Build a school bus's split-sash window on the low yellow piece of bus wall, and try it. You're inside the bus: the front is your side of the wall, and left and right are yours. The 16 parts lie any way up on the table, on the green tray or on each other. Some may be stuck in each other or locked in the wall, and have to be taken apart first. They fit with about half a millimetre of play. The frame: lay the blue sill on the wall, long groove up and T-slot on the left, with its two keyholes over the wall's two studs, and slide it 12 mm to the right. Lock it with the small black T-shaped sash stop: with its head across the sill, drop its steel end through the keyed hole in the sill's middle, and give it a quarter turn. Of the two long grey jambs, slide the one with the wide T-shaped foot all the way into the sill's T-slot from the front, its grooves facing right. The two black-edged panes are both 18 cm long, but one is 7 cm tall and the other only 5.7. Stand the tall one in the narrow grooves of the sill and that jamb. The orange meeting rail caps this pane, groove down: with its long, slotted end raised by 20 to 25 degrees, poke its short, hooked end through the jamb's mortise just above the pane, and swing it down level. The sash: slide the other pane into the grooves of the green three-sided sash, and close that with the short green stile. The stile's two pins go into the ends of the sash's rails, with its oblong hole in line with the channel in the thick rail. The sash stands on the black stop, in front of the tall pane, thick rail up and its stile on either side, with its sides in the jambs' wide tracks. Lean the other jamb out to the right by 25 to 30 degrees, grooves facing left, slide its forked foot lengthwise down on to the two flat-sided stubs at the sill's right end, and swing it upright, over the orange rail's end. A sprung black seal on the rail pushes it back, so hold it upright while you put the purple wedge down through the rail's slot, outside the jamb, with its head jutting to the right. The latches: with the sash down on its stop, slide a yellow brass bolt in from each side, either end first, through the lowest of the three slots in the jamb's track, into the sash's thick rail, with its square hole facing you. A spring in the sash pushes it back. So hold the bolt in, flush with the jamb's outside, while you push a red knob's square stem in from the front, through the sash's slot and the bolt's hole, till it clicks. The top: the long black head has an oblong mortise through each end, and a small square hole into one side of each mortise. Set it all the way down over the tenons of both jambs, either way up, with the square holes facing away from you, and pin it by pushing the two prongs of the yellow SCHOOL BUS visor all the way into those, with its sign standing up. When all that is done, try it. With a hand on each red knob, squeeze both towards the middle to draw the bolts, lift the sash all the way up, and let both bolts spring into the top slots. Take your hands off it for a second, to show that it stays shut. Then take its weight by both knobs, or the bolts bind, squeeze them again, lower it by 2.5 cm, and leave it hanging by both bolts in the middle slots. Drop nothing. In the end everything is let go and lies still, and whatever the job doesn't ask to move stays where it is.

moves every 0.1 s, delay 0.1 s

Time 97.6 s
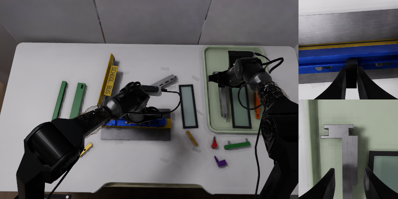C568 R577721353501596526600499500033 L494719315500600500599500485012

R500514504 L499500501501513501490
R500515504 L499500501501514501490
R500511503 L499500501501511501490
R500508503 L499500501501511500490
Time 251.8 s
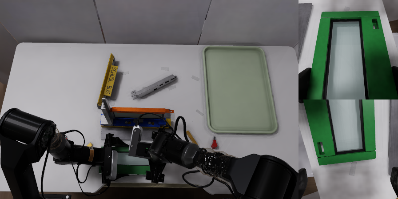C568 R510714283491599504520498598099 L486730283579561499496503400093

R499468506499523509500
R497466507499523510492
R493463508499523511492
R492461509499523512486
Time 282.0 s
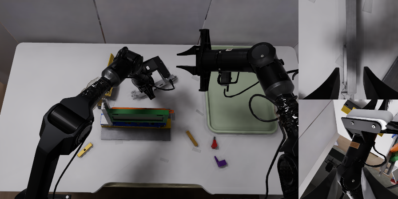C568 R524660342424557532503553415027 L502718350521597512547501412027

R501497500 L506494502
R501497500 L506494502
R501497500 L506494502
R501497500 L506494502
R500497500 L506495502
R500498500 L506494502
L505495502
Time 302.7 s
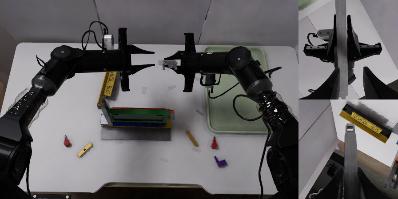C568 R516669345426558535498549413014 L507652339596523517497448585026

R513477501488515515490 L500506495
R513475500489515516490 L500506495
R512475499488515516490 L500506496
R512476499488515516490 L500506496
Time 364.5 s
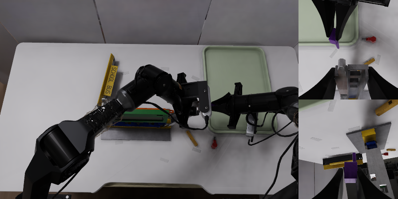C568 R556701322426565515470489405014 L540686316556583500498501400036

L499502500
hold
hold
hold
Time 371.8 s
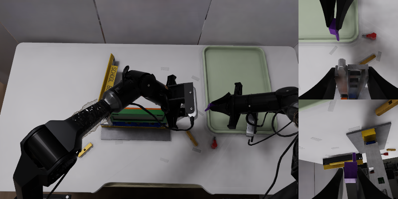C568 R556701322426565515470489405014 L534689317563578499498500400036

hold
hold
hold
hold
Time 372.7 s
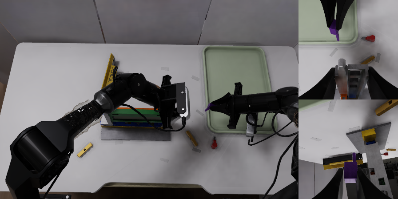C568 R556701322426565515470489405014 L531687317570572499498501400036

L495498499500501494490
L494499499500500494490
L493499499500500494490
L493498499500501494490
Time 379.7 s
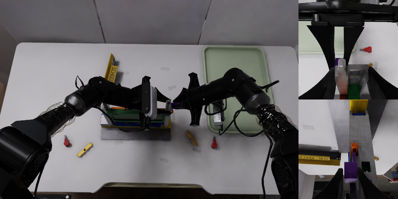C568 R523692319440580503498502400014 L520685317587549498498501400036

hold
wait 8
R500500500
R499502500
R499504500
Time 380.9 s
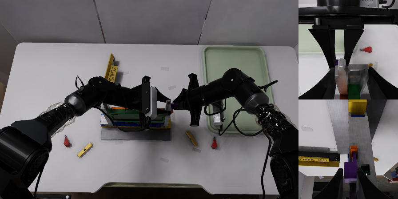C568 R523692319440580502498501400014 L520685317587549498498501400036

R499505500
R499507500
R500508500
R500507500
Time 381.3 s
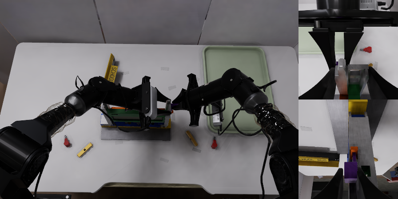C568 R523693319439579502499501400014 L520685317587549498498501400036

R501505500
R501504500
R501503500
R501503500
R501503500
R501503500
R501503500
R501503500
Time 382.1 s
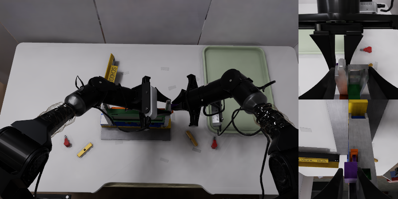C568 R523694319439579502499501400014 L520685317587549498498501400036

hold
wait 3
R500503500
R500505500
R500506500
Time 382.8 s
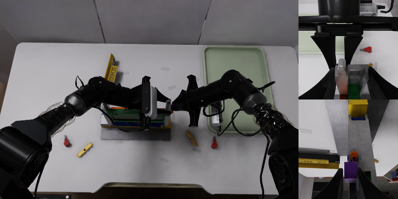C568 R523695319439580502498501400014 L520685317587549498498501400036

R500507500
R500507500
R500507500
R501505500
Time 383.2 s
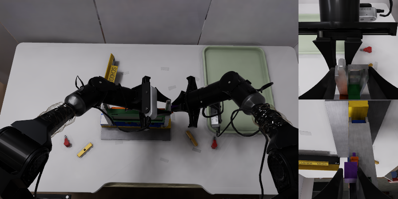C568 R523697319439579502498501400014 L520685317587549498498501400036

R501503500
hold
hold
R501501500500500500514 L500500500500500500514
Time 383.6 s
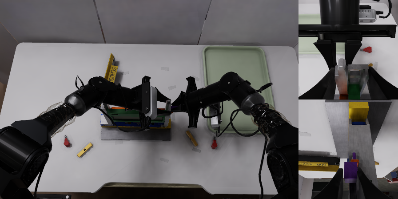C568 R523698319439579502498501400014 L520685317587549498498501400036

R501501500500501500512 L500500500500500500512
R501501500500501500509 L500500501500500500509
L498505503504500502500
L498507504504500502500
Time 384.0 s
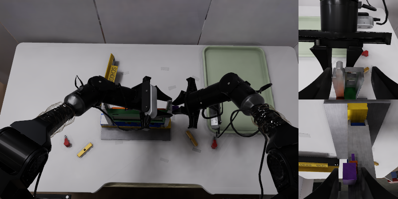C568 R523698318439580502498501400024 L521683316589546497498497400047

L497508504504500502500
L497508504504500503500
L497509504504500503500
L497509503504500503500
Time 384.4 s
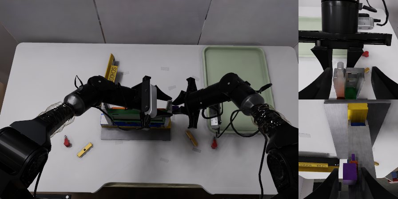C568 R523699319439580502498501400024 L521683316589546497498497400047

L497509503504500503500
L497509503504500503500
L497509504504500503500
L497509504504500503500
L497508503504500503500
L498508503504500503500
L498508503504500503500
L497509504504500503500
L497508504504500503500
L497508504504500503500
R507491500 L488503504503500503500
R514482501 L478498503503500503500
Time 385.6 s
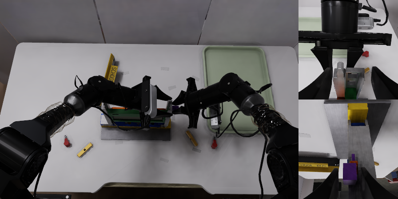C568 R523698319439579502498501400024 L520683316589546497498498400047

R519474500 L470494502503500503500
R522470498 L468493500502501503500
R519460504506498498500 L462486505502499504500
R516452510511497497500 L456478510502497504500
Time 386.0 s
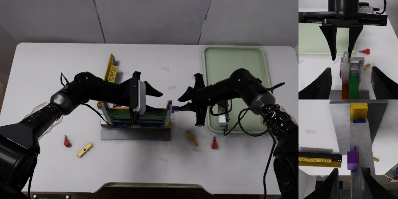C568 R529690320439579504497503400024 L511676318589546499499499400047

R513457509514494495500 L454480510500495506500
R511468503514492494500 L455484509499493508500
R510478499512492493500 L459489508498493509500
R510484496513490492500 L458495505496491511500
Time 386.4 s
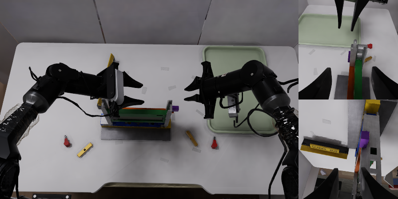C568 R532678323442580513502518402024 L496668322587550505508497400047

R510485495514488491500 L456499503493489513500
R508488496512489493500 L465503502494491511500
R507491495512488492500 L466506502493489512500
R508492494514486490500 L463508501493487513500
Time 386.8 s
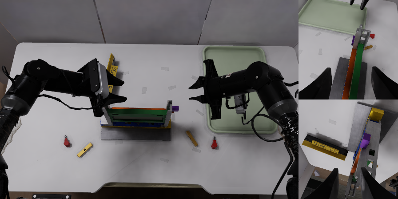C568 R535675322446582518514530406024 L484666322580559510520489403047

R509494492516484489500 L460511499491485514500
R511497491516483488500 L459514498490484514500
R511501492516483487500 L460518497489483514494
R511502493516483487500 L460520496489483514494
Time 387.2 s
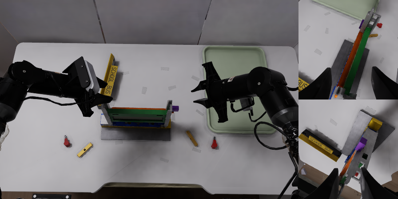C568 R537674319452585522534541415024 L472667321570570516538482409044

R511504494515483487500 L461521495489482514495
R511505494515483487500 L461522494490482513500
R511507494515483486500 L462523493490482513500
R511508494515483486500 L462523493490482513500
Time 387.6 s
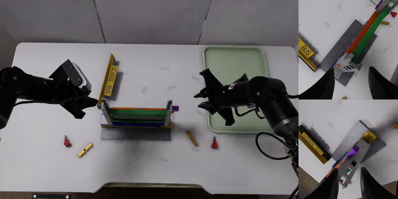C568 R540676316458587526554547430024 L460671318557580518558476422040

R511509494515482486500 L462524492491482513500
R511509494514482486500 L462525492491482513500
R511511494514482486500 L462527491492482513494
R511512495513482485500 L463529490492482512494
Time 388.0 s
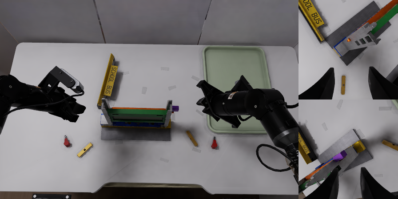C568 R543680313464588531572547448024 L450678313544588517576474440037

R512513495513482485500 L463531490492482513495
R512514495513481485500 L463533490492482513500
R511514496512482486500 L465536489493483513500
R510514496512483487500 L467538489494484512500
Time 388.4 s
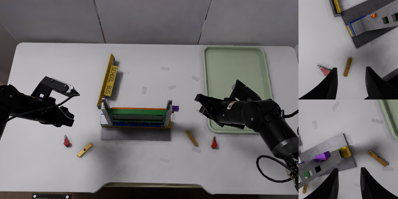C568 R547685310471589534586540468024 L440687307530594513589477461032

R508510498510486489500 L473532492496489510500
R507509498509487490500 L477533493497491509500
R507509498508487490500 L479537492497493509500
R507511498508487490500 L480541490496493509500
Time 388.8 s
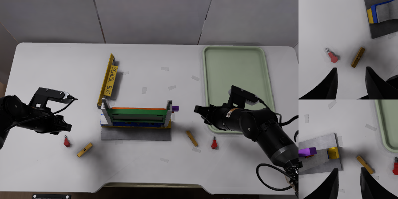C568 R550690309475589537593533484024 L433696303521597510595482476032

R507512497508487489500 L483544489496495508500
R507513497509486489500 L486546489497497507500
R507512497509486490500 L488546489497498506500
R508516496509484488500 L491544490498500506500
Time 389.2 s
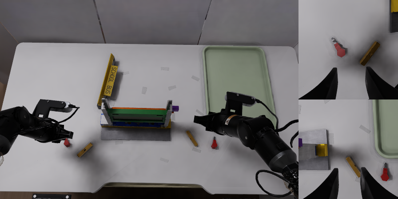C568 R552695307479589540597524498024 L430710298515599505598486485032

R508519495510482487500 L493541491499501505500
R508523494510480486500 L494529496501502504500
R507524493510479486500 L496517499502504503500
R504527492510478487500 L497509502502504503500
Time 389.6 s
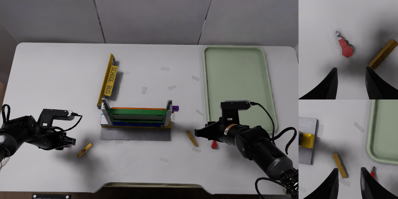C568 R555703304483589543598510518024 L428718295512599504599488488032

R501530491510478488500 L498506501501504502500
R496532488507479492500 L498506501501504502500
R492530487504482496500 L498506500501505502500
R490525488502485499500 L498506500501505502500
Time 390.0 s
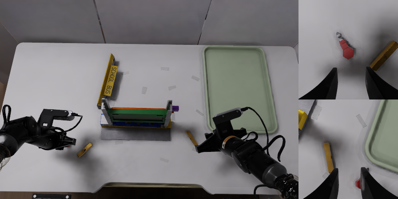C568 R556713300482587546592499540024 L428718295512599505599488488032

R491521491502488500500 L498506500501505502500
R494514494501492500500 L498506501501504502500
R494511495500494501500 L498506501501504502500
R493509494499494502500 L498505501500504502500
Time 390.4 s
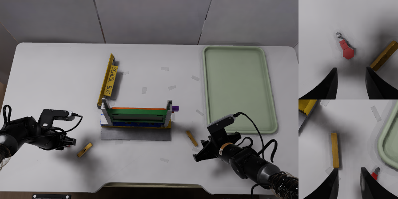C568 R554718297478586545588498548024 L428719295512599505599489488032

R493509494498495502500 L498504500500504502500
R493509493498495502500 L498504500500504502500
R493508493498495502500 L498504500501504502500
R494508493498496502500 L498504500501504502500
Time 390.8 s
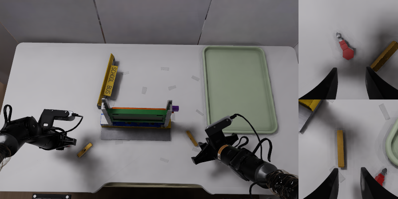C568 R552720296474586543586500550024 L429719295512599505599488488032

R494508494498497502500 L498504500500503502500
R496507495498497502500 L497503501500503502500
R497505496 L497503501501504502500
R499503497 L498503501501504502500
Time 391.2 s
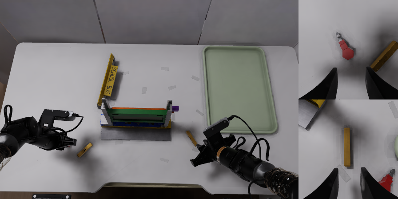C568 R550721295471586542585503552024 L429719295512599505599489487032

R500503497 L498503501501503501500
R500503498 L497503501500503501500
R500503498 L497503501500503502500
R500503498 L497503501500503502500
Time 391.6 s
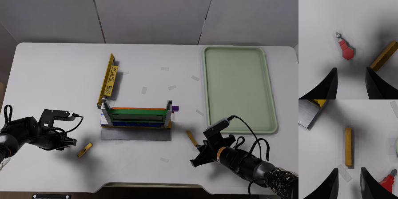C568 R550722295471586542585503553024 L429719295512599505598489487032

R500503498 L497503501501503502500
R500503498 L497503501501503502500
R500503498 L498503501500503501500
R500502498 L497503501501503501500
R500503498 L497503501501503502500
R500503498 L497503501500503502500
R500503498 L497503501500503502500
R500503498 L497503501501503502500
R500503498 L498503501501503501500
R500502498 L497503501500503501500
R500502498 L497503501501503502500
R500502498 L497503501501503502500
R500502499 L497503501
R500502499 L497503501500503502500
R500502499 L497503501500503502500
L497503501501503502500
L498503501501503501500
L498503501501503501500
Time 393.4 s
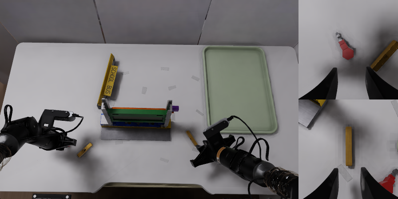C568 R550722294471586541585504553024 L429719295512599504598489487032

L497503501501503502500
L497503501
L497503501
L497503501501503502500
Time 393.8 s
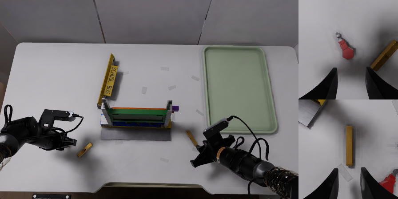C568 R550722294471586541584503553024 L429719295512599504598489486032

L497503501501503502500
L498503500
L498503500
L499502500
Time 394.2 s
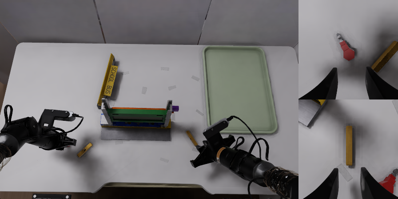C568 R550722294471587541584503553024 L428719295511599505598489486032

L499502500
L499502500
L499502500
L499502500
L499502500
L499502500
hold
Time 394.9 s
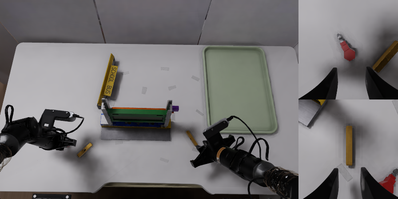C568 R550722294471587541584503553024 L428720295511599505598490485032

hold
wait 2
R497508503501500499500 L501509500
R494514507501501498500 L502517500500500499500
R495513507 L501516501
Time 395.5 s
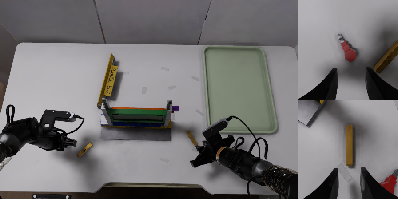C568 R550725294472587540584503554024 L428722295510599504598491484032

R495510509 L502514502
R494508510 L503512503
R493507510503499500500 L503512502
R492505510503499500500 L503510502
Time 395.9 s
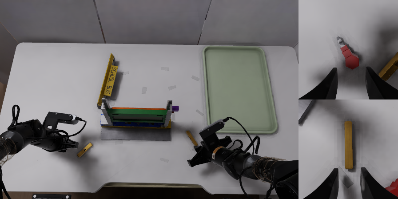C568 R549729295473588540585502553024 L428727295510599505598490483032

R493503510 L503507501
R494503509 L503507501
R494504509 L503508501
R494504509 L503508501
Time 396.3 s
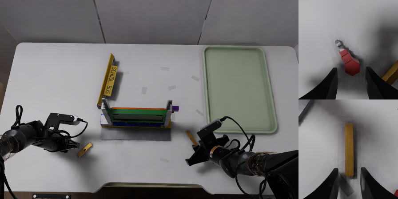C568 R548732297474588540585501553024 L429730295511599505598490483032

R494502508 L502505501
R495499507 L502503501
R496498506
R496497505
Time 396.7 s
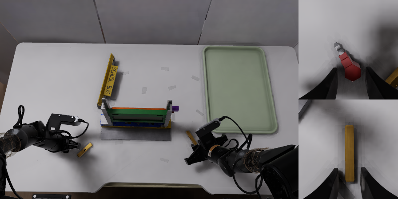C568 R548733297474588540585501553024 L429731296511599505598490483032

R496497505
R496497505
R497497505
R497497505
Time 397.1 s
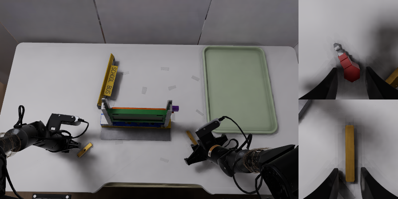C568 R548733297474587541585501553024 L429731296511599505598490484032

R497498504
R497498504
R497498504
R498498504
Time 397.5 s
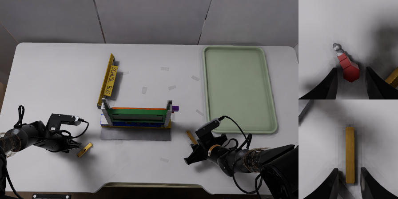C568 R547733298473587541585501553024 L429731296511599505598490484032

R498498504
R498498503
R498498503
R498498503
R498498503
R498498503
R498499503
R499499502
hold
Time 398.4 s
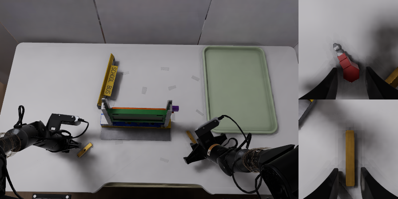C568 R547732299473587542585501553024 L429731296511599505598490484032

hold
R500500500500500500475 L500500500500500500468
R500500500500500500475 L500499500500500500468
R500500500500500500489 L500500500500500500483
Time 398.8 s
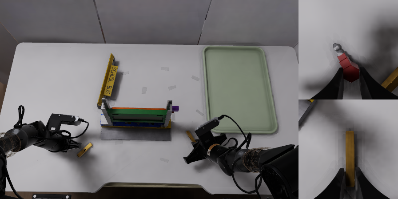C568 R547732299473587542585501553011 L429731296511599505598490484017

R500500500500500500491 L500500500500500500485
R500500500500500500491 L500499500500500500485
R500500500500500500491 L500500500500500500485
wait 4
R500489501 L500489500
R500479501 L500479500
R495464508500495495491 L502462511502500499490
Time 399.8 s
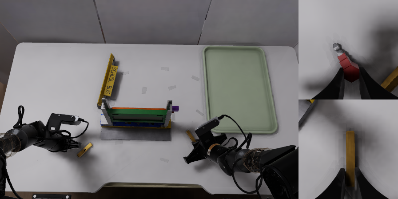C568 R547730299473587542585500553010 L429729296511599506598490485016

R490453514500489491491 L503449521504501499490
R495458516498486488491 L505447525505502500490
R504468513497486488491 L505450522505502500490
R509477510495487490491 L505455518504502501490
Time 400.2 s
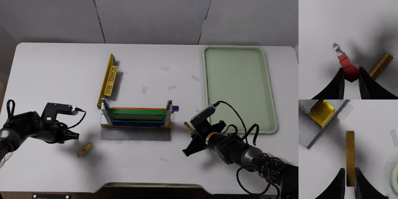C568 R545717305477590538577492564010 L431714303513599510598489482016

R511483508495488492491 L506457516504502501490
R511485508495487494491 L508456515505502502490
R510486507495487495491 L509456515506502502490
R507487505495486497491 L511456515506503502490
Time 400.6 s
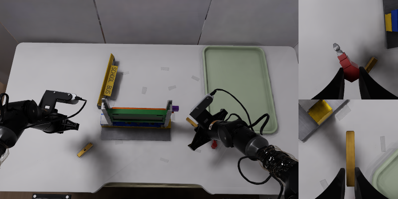C568 R548712309479593530566491575010 L435701308513598515597490479016

R504489502494486499491 L514457514506503502490
R502491500494486500491 L515458513506503502490
R499490498494486502491 L518459511507503502490
R496489497494486503491 L522460511507504502490
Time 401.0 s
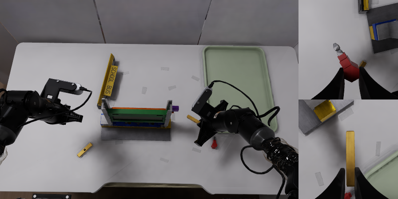C568 R548708311475594522553494585010 L441689312513597519596492474016

R495489497495486504491 L523462509507504502490
R494488496496486505491 L527465507506504502490
R493487496496485505491 L530468504506504502490
R492487496497486506491 L532470503506504501490
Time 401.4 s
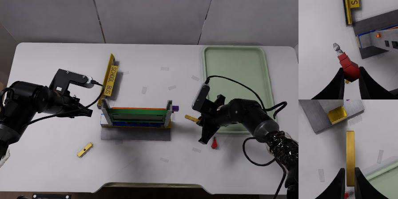C568 R546704311467593516539498592010 L451679315514596525594495467016

R491486497497486506491 L533476500505504501490
R490486497498486507491 L536482497503504501490
R489486497498486507491 L536486495502505502490
R489486499499486507491 L536493491502505502490
